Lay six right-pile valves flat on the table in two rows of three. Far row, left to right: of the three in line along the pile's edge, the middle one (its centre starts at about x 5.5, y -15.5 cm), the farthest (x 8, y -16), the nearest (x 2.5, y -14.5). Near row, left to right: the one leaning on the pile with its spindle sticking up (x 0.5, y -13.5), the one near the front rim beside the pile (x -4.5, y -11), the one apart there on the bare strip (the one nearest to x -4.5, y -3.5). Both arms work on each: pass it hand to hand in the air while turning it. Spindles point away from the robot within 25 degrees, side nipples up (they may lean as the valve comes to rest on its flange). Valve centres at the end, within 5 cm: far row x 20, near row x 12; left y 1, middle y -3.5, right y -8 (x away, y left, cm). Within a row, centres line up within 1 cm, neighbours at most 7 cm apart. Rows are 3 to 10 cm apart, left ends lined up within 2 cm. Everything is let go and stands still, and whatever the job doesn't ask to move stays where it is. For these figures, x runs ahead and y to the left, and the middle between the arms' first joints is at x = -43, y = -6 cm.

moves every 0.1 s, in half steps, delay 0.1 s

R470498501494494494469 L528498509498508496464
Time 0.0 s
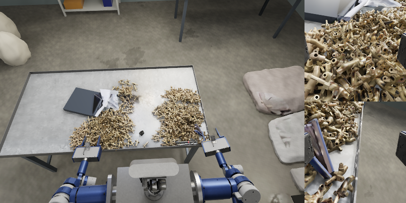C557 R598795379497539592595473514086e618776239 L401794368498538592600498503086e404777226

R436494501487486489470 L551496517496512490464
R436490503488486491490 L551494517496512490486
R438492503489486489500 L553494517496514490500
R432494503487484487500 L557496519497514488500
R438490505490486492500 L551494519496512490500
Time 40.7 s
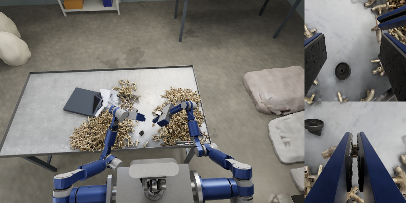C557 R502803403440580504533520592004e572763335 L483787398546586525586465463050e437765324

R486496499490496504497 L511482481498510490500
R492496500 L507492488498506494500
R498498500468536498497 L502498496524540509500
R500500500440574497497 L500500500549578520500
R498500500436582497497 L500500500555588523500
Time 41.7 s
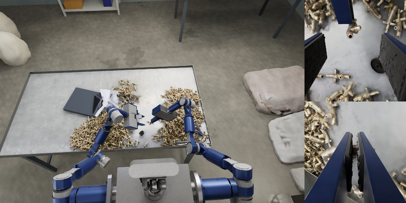C557 R500803402438579497578561486004e560756336 L485785394552583520498524403050e417764330

R498500500436580497497 L496500502555586521500
R498498500434582497497 L498500500555586523500
R498500500464544498497 L500500500553584523500
R498500500494508500497 L498500502553586521500
L502506502529548511500
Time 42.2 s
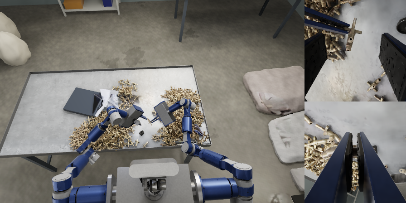C557 R500803402438578496550536421004e552753334 L485785394552583520426555462050e404759335

L506512504506508502500
L508512502
L506510502
L504508502
L506508502
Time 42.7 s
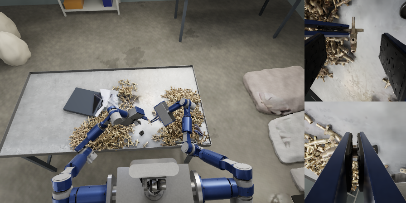C557 R500803402438578497550536421004e552752334 L486787395552583520420556476050e402757336

L506508502
L504508500
L502504500
hold
hold
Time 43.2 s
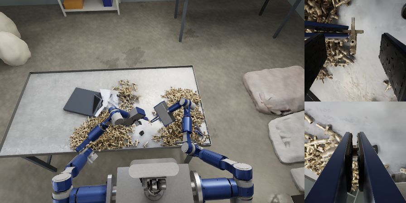C557 R500803402438578497550536421004e552752334 L487788395552583520420556476050e402758335

hold
L503512522500500498473
L506522540500500498473
L505512526500500498489
L507516520
L511522525
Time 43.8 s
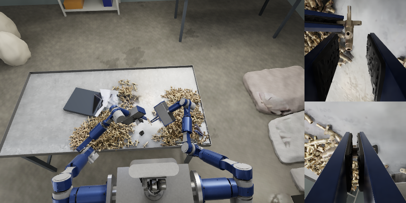C557 R500803402438578497550536421004e552752334 L488793401552583520421556476025e404758336

L507516518
L507512510
L510514508
L510514506
L508510504
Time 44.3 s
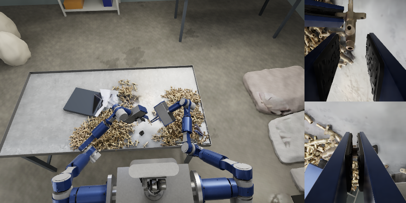C557 R500803402438578497550536421004e552752334 L490797405553582520421557476024e407757336

L506508502
L506508502
L506508502
L504508502
L504508502
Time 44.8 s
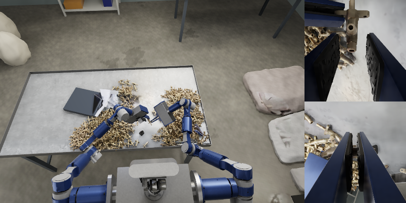C557 R500803402438578497550536421004e552752334 L492799406553582520421557476024e408757337

L504506502
L502502500500500498477
L500500500500500498477
L500500500500500500492
L500500500500500500492
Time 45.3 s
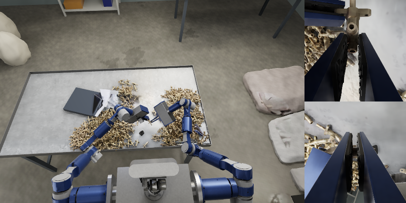C557 R500803402438578497550536421004e552752334 L493800406553582520421557476009e409757337

L500500500500500500492
hold
hold
hold
hold
R500500500500500500514
R500500500500500500510
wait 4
R514484499504498500500
R530468497506496498500
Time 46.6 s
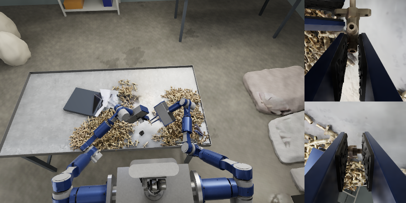C557 R501802402438578497550537422014e552753333 L493800406553582520421557476009e409757336

R526476493514494495500 L500500500474462491492
R519486489522490493500 L500500500449424481492
R515496483526488493500 L500500500443416479492
R511502481528488491500 L500500500443414477492
R509504480531486489500 L502502498445414479492
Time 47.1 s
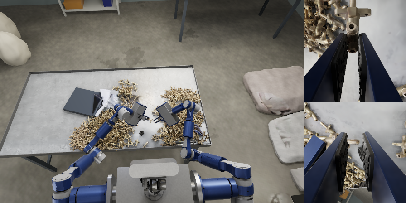C557 R506798399442581507558547434014e551759327 L493800407554582520458547422009e415760334

R509506478531484487500 L502502498445416479492
R511504479529486485540 L502498498443416477492
R511504481529486485540 L500500498443416479492
R509504480529484485520 L502500500445416479492
R511504479527486483500 L502500500445416479492
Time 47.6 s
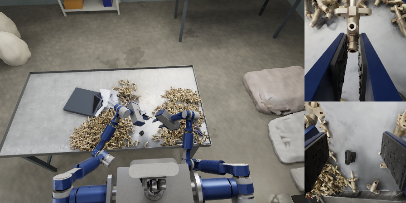C557 R508798394450583523573555459054e552769315 L493799407554582520540496409009e426763329

R511504479527486483500 L502502498443416479492
R511506481527484483500 L502500498445416479492
R511506481525484481500 L493506512474444499492
R511504481525486479500 L485512523501472518492
R511502481525486479500 L479512529507478524492
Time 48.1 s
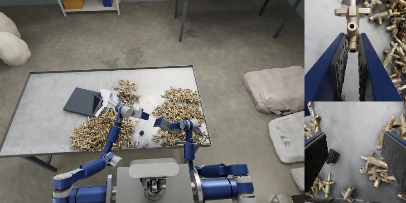C557 R511798389459583538586549484055e558777305 L491801408548584524585463462009e438762326

R511504481525484477500 L479514529507478526492
R511504481523486477500 L481512529509478524492
R511504481523486477500 L481510527509480522492
R511504481523486475500 L479512527509480522492
R513504481521486475500 L479512527509478524492
